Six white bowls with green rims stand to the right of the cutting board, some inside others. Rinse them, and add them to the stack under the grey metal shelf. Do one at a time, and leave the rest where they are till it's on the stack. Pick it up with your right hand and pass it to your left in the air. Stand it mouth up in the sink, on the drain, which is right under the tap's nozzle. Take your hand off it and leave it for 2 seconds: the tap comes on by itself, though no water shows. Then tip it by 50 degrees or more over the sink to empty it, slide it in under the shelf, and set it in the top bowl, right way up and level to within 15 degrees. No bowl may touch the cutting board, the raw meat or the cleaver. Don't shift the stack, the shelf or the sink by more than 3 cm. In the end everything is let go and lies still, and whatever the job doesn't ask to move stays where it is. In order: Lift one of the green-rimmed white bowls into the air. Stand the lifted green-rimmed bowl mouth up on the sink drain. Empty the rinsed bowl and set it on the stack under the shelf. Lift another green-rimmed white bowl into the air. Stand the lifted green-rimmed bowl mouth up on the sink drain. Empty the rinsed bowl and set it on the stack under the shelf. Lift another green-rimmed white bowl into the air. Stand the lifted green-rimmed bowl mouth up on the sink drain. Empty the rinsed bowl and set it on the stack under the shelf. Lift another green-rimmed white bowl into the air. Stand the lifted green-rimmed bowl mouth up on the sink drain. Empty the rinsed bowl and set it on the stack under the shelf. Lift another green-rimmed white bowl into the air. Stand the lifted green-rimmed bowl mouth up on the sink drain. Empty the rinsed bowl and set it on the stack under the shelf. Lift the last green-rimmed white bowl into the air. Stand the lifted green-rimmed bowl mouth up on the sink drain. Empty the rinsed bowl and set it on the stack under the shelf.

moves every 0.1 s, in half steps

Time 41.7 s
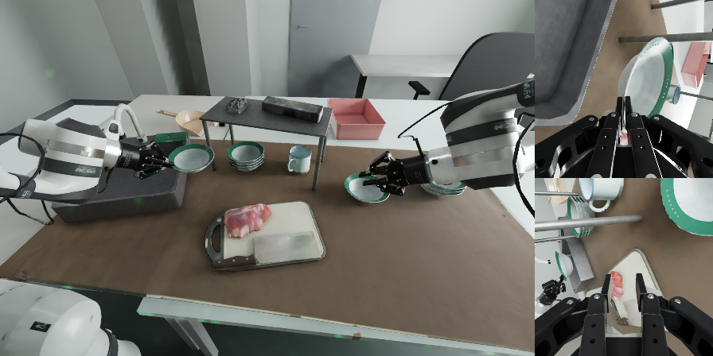C541 R572616379432557545547582468030e603515252 L414617405556564553550423540006e394517271

R667562513499492494500 L326508543495482495495
R668564518497490494500 L327514549495482495495
R669566526497490492500 L327518551495482495495
R664572531497490492500 L336530552495484497495
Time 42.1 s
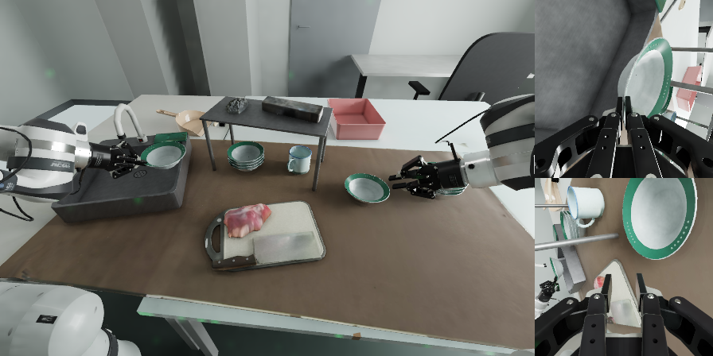C541 R596621380432558545548581468030e607515259 L388619411550563560543422546006e393517280

R656580534497490494500 L342538553495484497495
R614594536497490494500 L356550555497484496495
R576606536497490494500 L369558557497484494495
R534600529495490495500 L383568555497486496495
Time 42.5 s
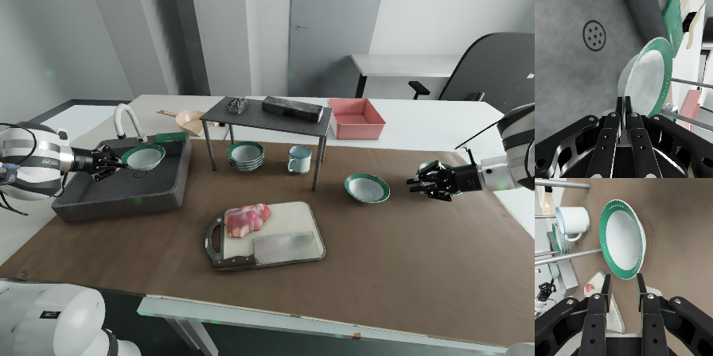C541 R612630384432559544550581468030e612517272 L367627418543564563538423552006e391518295

R508586525497490496500 L391574554497488496495
R503558520500492498500 L412578549496492499495
R502536516502494498500 L431580542494496499495
R504524512 L456562531
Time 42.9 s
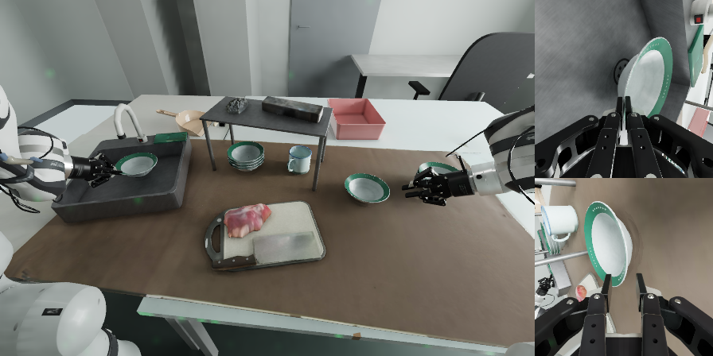C541 R612636386432560541551580467030e613519279 L354640424538567563537426557006e389523311

R505518509 L475544522497500496495
R505520507 L486524514
R505520505 L493514505
R505520505 L496510499
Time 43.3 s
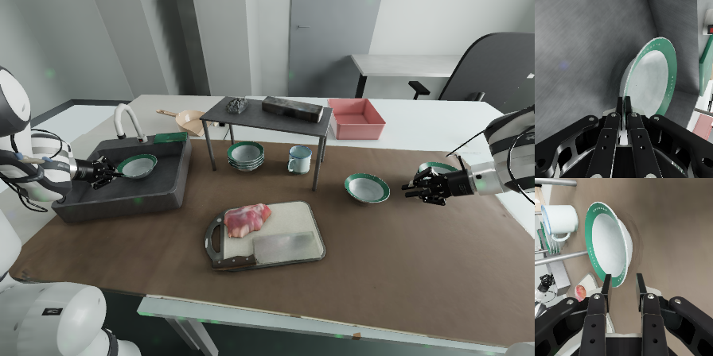C541 R612637386432560541552580469030e613520279 L352644426537568563537427557006e389526317

R505518505 L497510496
R505514505 L497510494
R505506503 L497510494
L497510494
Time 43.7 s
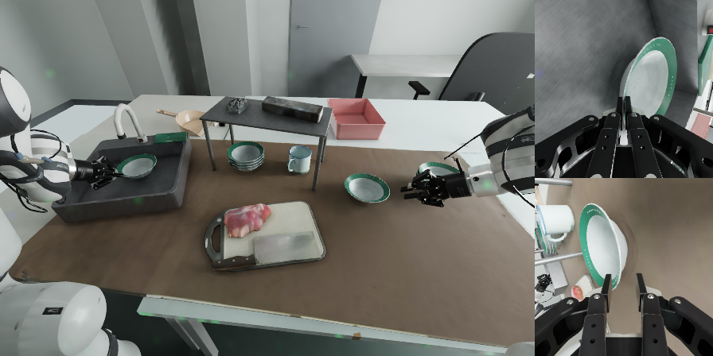C541 R612639387432561541552580469030e614521282 L352644426539567564536426557006e389526317

R502496500 L499510496
R500494498 L499508496498502500525
R499494496 L499508496498502500525
R499494496 L499508496496500501525
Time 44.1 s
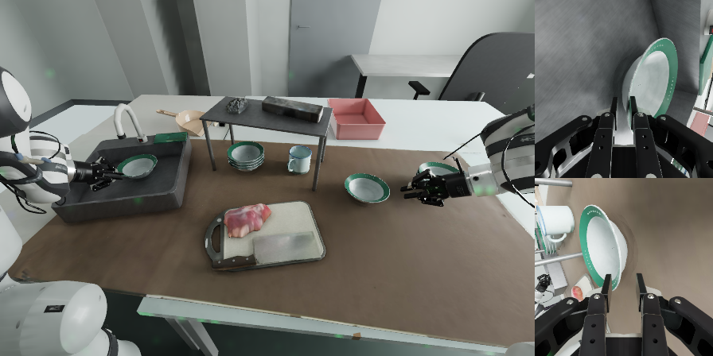C541 R612639387432561541552580469030e614521282 L351645426540567563535425557023e388527318

R499494496 L502502498498500502513
R499494496 L499484496498500502500
R499494496 L495470491499500504500
R499494496 L487458478495500505500
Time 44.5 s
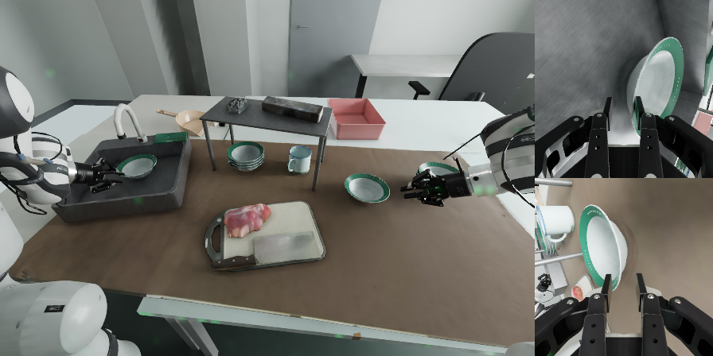C541 R612639387432561541552580469030e614521282 L351647425539568562536426557030e388527319

R499496496 L481444466491500507500
R499496496 L479438463491498505500
R499496496 L481436462492496503500
R499496496 L492448469
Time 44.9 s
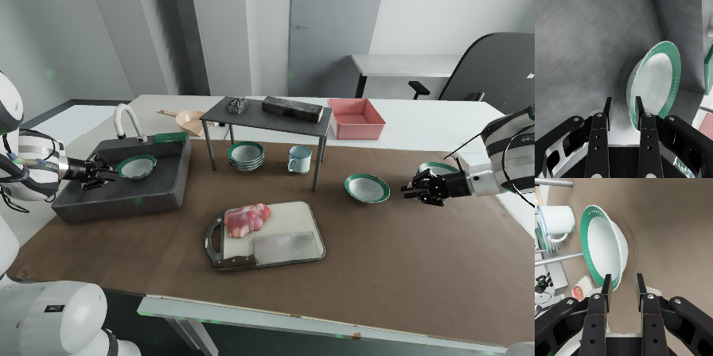C541 R612639387432560541552580469030e614521282 L347642423537572559539430560030e388525315

R499498496 L500464474
R499500496 L507474479
R499502496 L507480481
R499502496 L507480481
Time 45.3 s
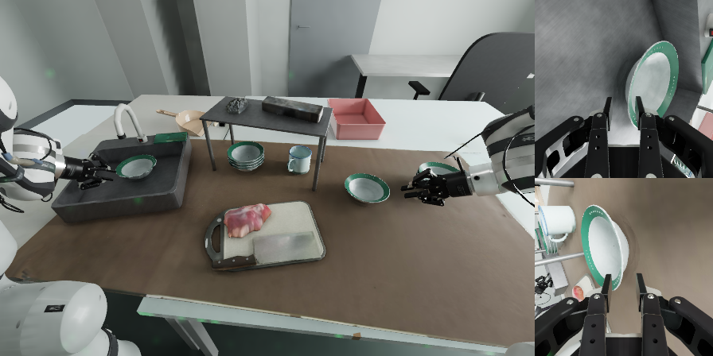C541 R612639387432560541552580470030e614521282 L347641422537572559539431560030e388524313

L506478483
L506478485
L507480489
L505488493
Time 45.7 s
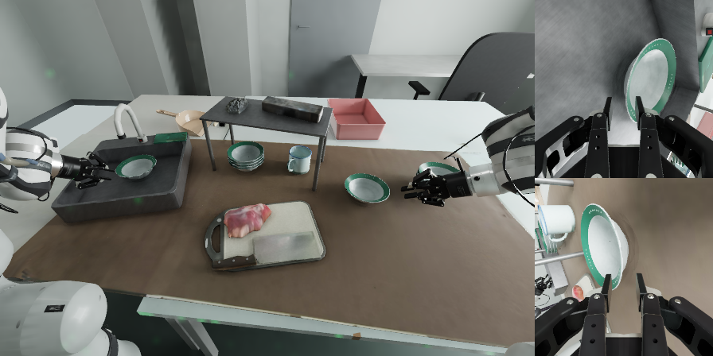C541 R612639387432560541552580469030e614520282 L347638420537572559538431561030e388523310

L506498497
L502504502
L501508504
L497506505
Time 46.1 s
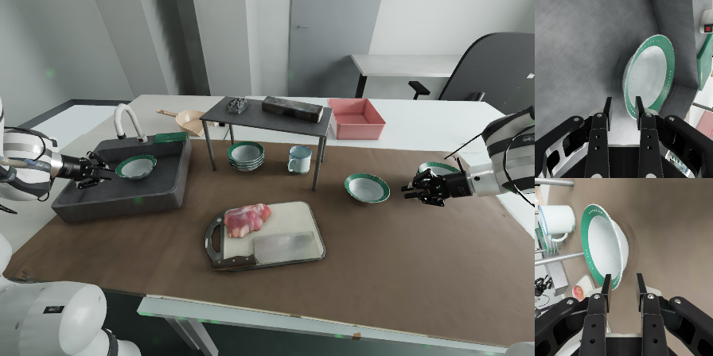C541 R612639387432560541552580469030e614520281 L348637419537572559538431561030e388522309

L495506505
L495504505
L495506505
L497506505
L497506505
L497504505
L497502507
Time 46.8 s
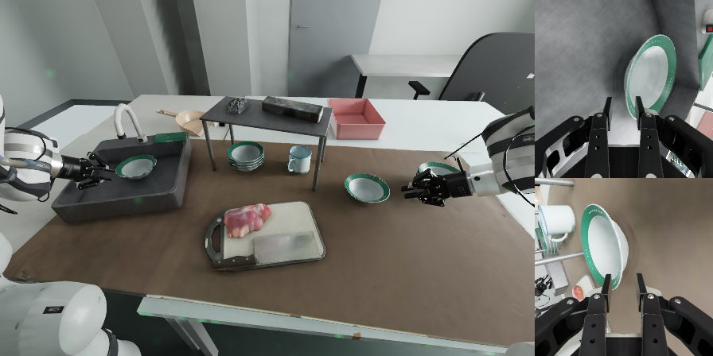C541 R612639387432560541552580469030e614520281 L348638419537572559538431562030e388522309

L497500507
L497500505
hold
hold
